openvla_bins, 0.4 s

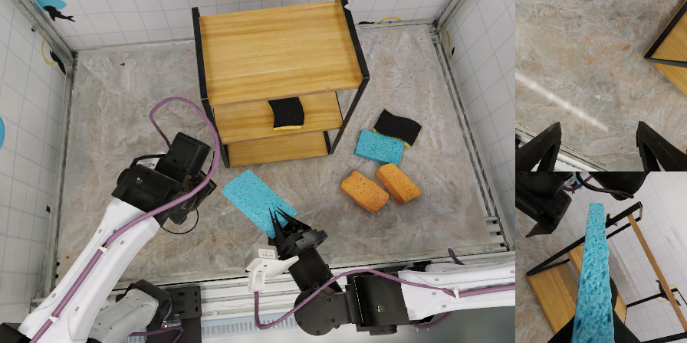R 26 72 587, -49 -77 41, 40 -62 -68, 7. L -138 49 723, 3 8 100, 69 -72 3, 61. Camera 873, -1 -32 -95

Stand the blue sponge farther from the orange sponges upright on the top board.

138 104 90 115 103 156 7 122 121 141 160 112 143 160
